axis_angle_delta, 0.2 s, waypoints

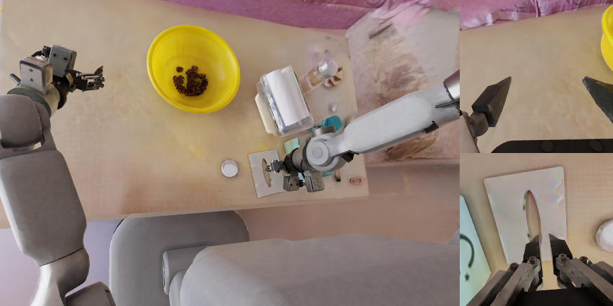R 243 -233 53, -1 0 -100, -14 99 0, 14. L 532 321 133, 77 -25 -59, -31 -95 1, 88. Camera 151 200 850, 17 -34 -92, -7 -94 33

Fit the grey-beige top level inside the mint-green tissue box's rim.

right position: -0.2 -1.4 0.0; rotation: 0.07 -0.05 1.00 1.1; gripper: 1.4
